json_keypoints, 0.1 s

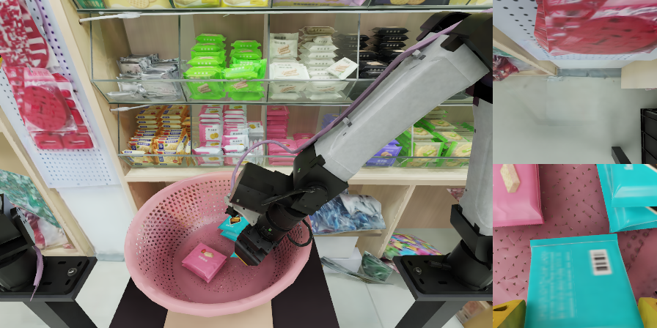R 89 -20 -19, 27 34 -90, 81 -59 2, 58. L 271 571 307, 47 1 -88, 1 -100 -1, 94. Camera -246 -7 415, 83 0 -56, 0 -100 -1
{"right": {"points": [56.2, -61.5, 88.5, 57.6, 2.5, -20.2, 120.7, -43.3, -18.4]}, "left": {"points": [214.0, 569.2, 412.8, 271.6, 513.6, 306.7, 270.3, 628.0, 307.7]}}

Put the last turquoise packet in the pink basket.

{"right": {"points": [60.5, -53.4, 65.0, 58.3, 9.8, -43.8, 120.7, -33.1, -43.6]}, "left": {"points": [213.9, 569.2, 412.8, 271.6, 513.5, 306.8, 270.3, 627.9, 307.8]}}
